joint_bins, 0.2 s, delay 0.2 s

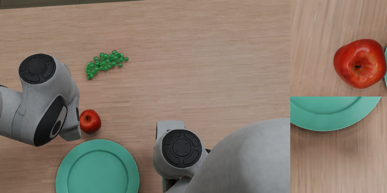R joints 37 23 1 -157 0 181 -6, 290 -20 117, 1 2 -100, 100 -2 1, 77. L joints 12 29 -9 -142 24 171 104, 456 233 116, 2 -1 -100, -98 -19 -2, 77. Camera 208 41 915, 32 -1 -95, -4 -100 0

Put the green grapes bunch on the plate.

118 127 127 126 124 130 121 255 126 137 124 148 124 116 123 255
